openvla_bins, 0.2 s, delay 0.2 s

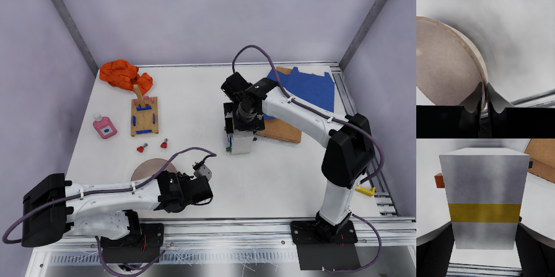R 117 -24 858, -1 19 98, 99 -10 3, 70. L -120 182 818, -6 -1 100, 68 73 5, 5. Camera 855, -2 -50 -86

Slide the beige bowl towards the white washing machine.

128 128 128 128 128 128 85 148 138 122 129 136 140 0
